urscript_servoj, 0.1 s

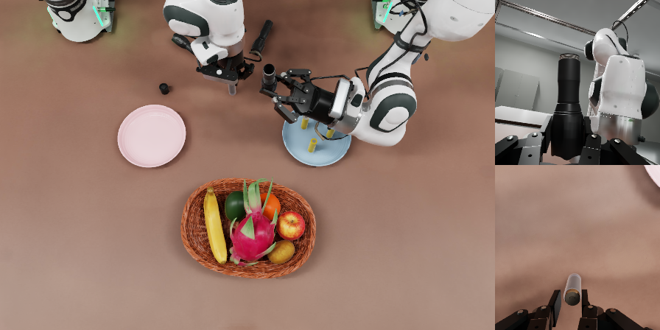R joints 30 23 32 -125 -19 144 90, 250 -31 72, 0 -1 -100, -24 -97 1, 28. L joints -9 32 -14 -126 -101 81 147, 386 68 274, -22 -91 35, -94 30 16, 38. Camera 856 33 1050, -33 -2 -94, 0 100 -2
servoj([0.5158, 0.4070, 0.5621, -2.1813, -0.3395, 2.5048, 1.5780]) # right
rq_move(176) # right
servoj([-0.1577, 0.5647, -0.2422, -2.2071, -1.7682, 1.4109, 2.5581]) # left
rq_move(148) # left

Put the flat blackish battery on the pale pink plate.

rq_move(184) # right
rq_move(255) # left
